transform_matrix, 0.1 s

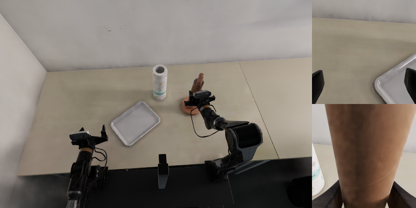R 389 -236 171, 95 15 -28, 16 -99 -1, 50. L 200 299 179, 92 2 -39, 4 -100 6, 100. Camera -148 -4 1003, 50 -1 -87, -6 -100 -2
right matrix: 0.281 0.156 0.947 0.389 0.039 -0.988 0.151 -0.236 0.959 -0.006 -0.284 0.171; gripper: 0.050
left matrix: 0.384 0.040 0.922 0.200 0.068 -0.998 0.015 0.299 0.921 0.057 -0.386 0.179; gripper: 0.100

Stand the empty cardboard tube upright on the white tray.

right matrix: 0.273 0.156 0.949 0.390 0.039 -0.988 0.151 -0.237 0.961 -0.004 -0.276 0.197; gripper: 0.046
